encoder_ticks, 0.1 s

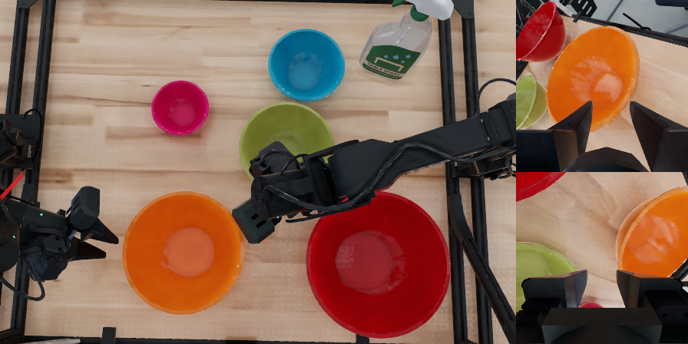R joints 16 101 81 -43 5 69, -105 -43 152, -4 46 -89, -58 71 39, 36. L joints -54 59 32 -18 -27 17, -184 228 148, -24 -73 -64, -58 64 -51, 37. Camera -193 -28 929, 18 0 -98, 2 -100 1
2228,3200,2972,1556,2105,2828,36,1434,2719,2416,1838,1735,2247,37

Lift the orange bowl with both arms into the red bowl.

2201,3385,3220,1398,2001,2883,36,1421,2854,2497,1852,1787,2318,36
